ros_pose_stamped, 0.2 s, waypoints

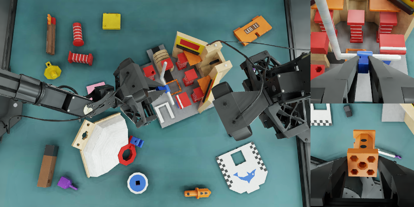R -42 -209 244, 1 -1 -100, 92 40 0, 33. L 22 -15 113, 34 -79 -51, -91 -41 3, 9. Camera -158 14 784, 21 -3 -98, 0 -100 3
right_pose: {position: {x: -0.0415, y: -0.2087, z: 0.2436}, orientation: {x: 0.547, y: 0.837, z: -0.003, w: 0.005}}
right_gripper: {position: 0.0334}
left_pose: {position: {x: 0.0224, y: -0.0148, z: 0.1127}, orientation: {x: 0.735, y: -0.465, z: 0.406, w: 0.280}}
left_gripper: {position: 0.0090}

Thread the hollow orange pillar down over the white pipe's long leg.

right_pose: {position: {x: -0.0416, y: -0.2087, z: 0.2436}, orientation: {x: 0.547, y: 0.837, z: -0.003, w: 0.005}}
right_gripper: {position: 0.0000}
left_pose: {position: {x: 0.0270, y: -0.0117, z: 0.0887}, orientation: {x: 0.733, y: -0.471, z: 0.410, w: 0.271}}
left_gripper: {position: 0.0000}
